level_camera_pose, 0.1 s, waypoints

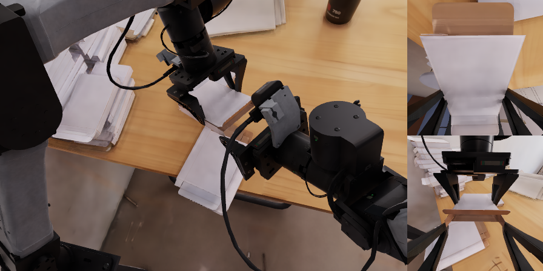R 29 433 245, -63 37 68, 74 1 68, 94. L -18 445 298, 27 90 -33, 74 3 67, 87. Camera 558, -9 88 46, 100 10 0
R507608311437537568574501568094 L495611324527590467574503567087

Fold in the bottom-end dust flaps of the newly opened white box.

R507607312437537568574501568092 L496611325527590467574502567083
